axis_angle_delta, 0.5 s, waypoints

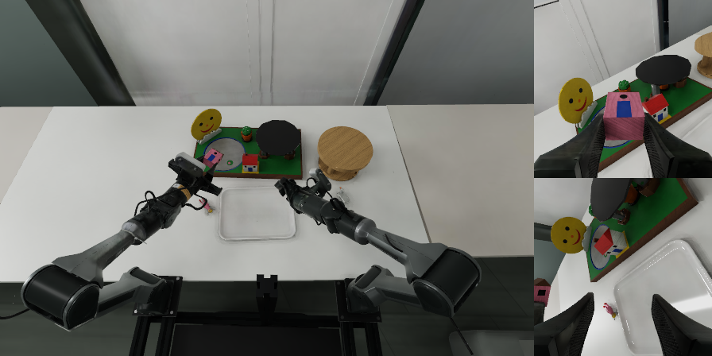R 267 -78 162, 64 49 -59, -28 -56 -78, 59. L 330 152 219, 88 -37 -30, -45 -86 -24, 38. Camera -137 -21 907, 52 0 -86, 0 -100 0

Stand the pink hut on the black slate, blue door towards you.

right position: 1.1 0.9 4.0; rotation: 0.75 0.65 -0.13 28.6; gripper: 5.8
left position: 1.0 -3.3 -1.1; rotation: 0.53 -0.60 -0.60 13.6; gripper: 2.5
